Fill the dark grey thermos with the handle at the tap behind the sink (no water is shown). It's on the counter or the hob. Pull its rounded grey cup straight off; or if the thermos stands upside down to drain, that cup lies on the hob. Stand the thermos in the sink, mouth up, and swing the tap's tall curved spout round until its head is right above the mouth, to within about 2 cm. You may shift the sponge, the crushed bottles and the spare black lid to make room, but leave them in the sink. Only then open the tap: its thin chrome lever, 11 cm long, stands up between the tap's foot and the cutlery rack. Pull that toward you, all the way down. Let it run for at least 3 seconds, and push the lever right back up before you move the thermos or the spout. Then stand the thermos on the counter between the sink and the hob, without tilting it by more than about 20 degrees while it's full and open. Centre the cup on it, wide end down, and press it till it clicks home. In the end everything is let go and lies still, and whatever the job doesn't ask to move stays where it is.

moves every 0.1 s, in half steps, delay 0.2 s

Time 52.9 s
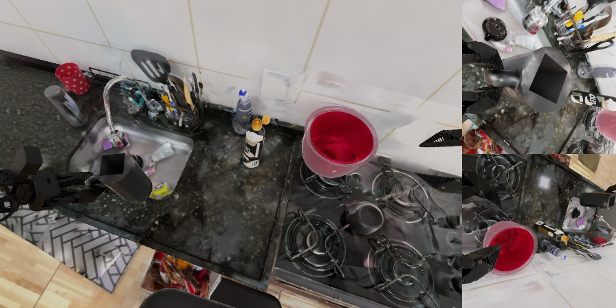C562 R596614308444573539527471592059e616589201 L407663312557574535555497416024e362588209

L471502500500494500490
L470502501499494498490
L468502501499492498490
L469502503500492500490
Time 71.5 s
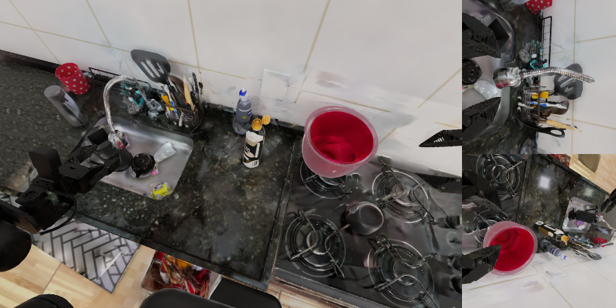C562 R596614308444573539527471592059e616589201 L405663346523543588597500475069e367608210

L502510519
L503508521
L504510524
L506512528
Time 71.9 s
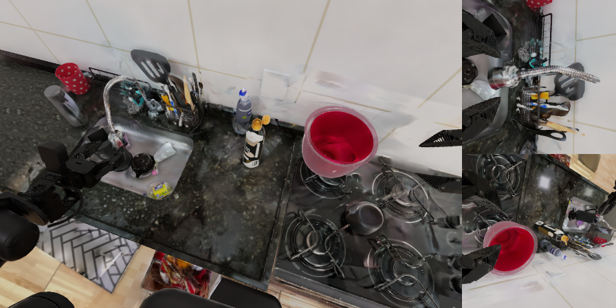C562 R596614308444573539527471592059e616589201 L406665350523543587597500475069e367610215

L503512527502498499500
L503512527
L496512526500502500500
L490508526
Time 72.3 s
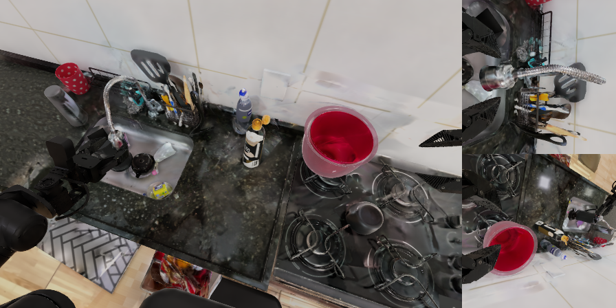C562 R596614308444573539527471592059e616589201 L408667355522542588597500476069e366612221

L484508527500504500500
L486510526500506500500
L483508521
L479504516500504500500
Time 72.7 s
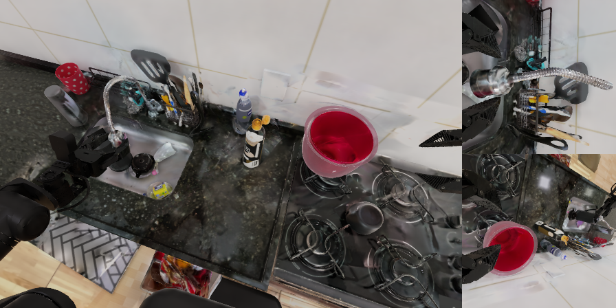C562 R596614308444573539527471592059e616589201 L406669360526543587596500472070e366612225

L473502512502508499500
L465500514501508502500
L462500513501506502500
L465498514501508502500
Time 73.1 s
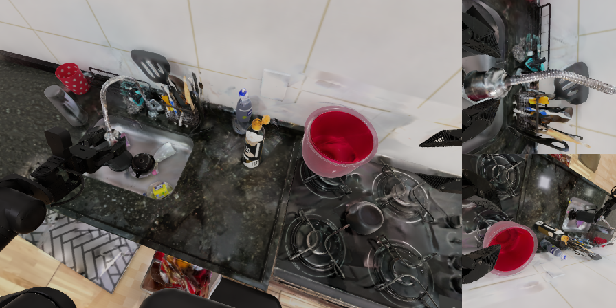C562 R596614308444573539527471592059e616589201 L402670363530542585594499467070e366612228

L464500512501508502500
L468498512
L469498514501504502500
L472498517500508500500
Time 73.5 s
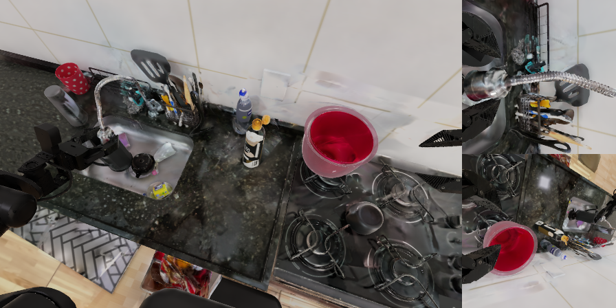C562 R596614308444573539527471592059e616589201 L397670365535543584592499462070e365610231

L467498519501508502500
L468500517501506502500
L468500517501506502500
L473500514
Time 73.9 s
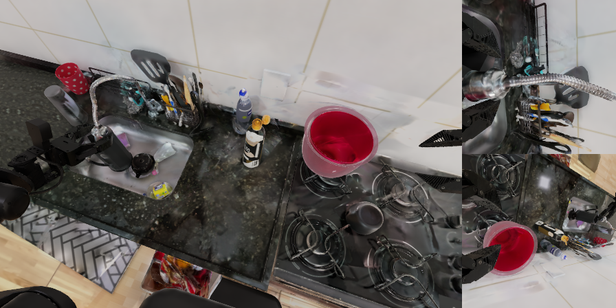C562 R596614308444573539527471592059e616589201 L392670368540542581590500456070e364609235

L472500517500504500500
L475500518500506500500
L470500522501504502500
L478500519500504500500
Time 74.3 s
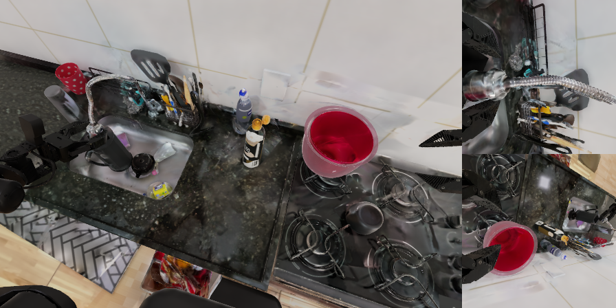C562 R596614308444573539527471592059e616589201 L387670371543543580588500452070e365608239

L478500519
L474498520502504499500
L474498520503504501500
L482494504
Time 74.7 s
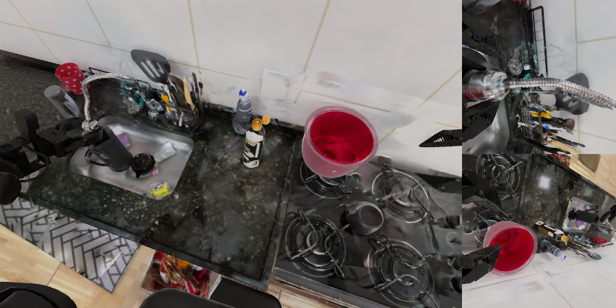C562 R596614308444573539527471592059e616589201 L383670374546542578586499449070e365608244

L493492484
L498492472
L492494473
L489492476
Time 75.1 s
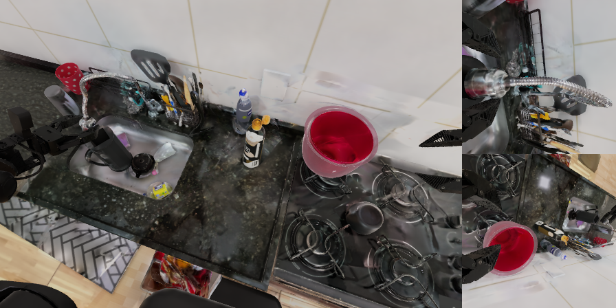C562 R596614308444573539527471592059e616589201 L381668373546542578586500449070e365607244

L487494477
L488494479
L488494483
L489494485
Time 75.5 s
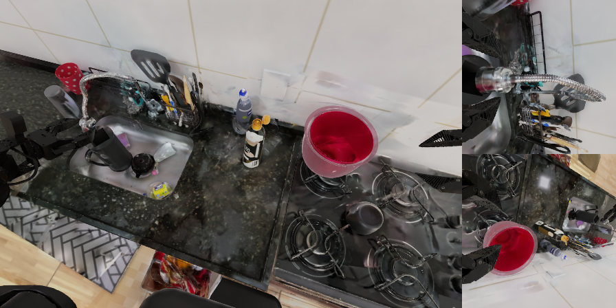C562 R596614308444573539527471592059e616589201 L380667369546542578586500449070e364606239

L492496486
L492496486
L495496489
L493498490
